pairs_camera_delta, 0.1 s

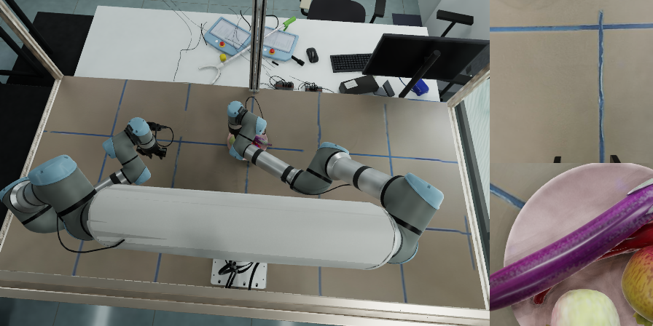R -48 -133 1750, -1 38 92, 43 84 -34, 75. L -434 -31 1553, -1 37 93, 100 8 -2, 49. Camera 1645, 1 -37 -93

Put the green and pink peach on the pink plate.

R: position x=+33 y=-6 z=-46 rotation rx=+0.0 ry=+0.2 rz=+0.1 grip=-1 | L: position x=+0 y=+0 z=+0 grip=-1
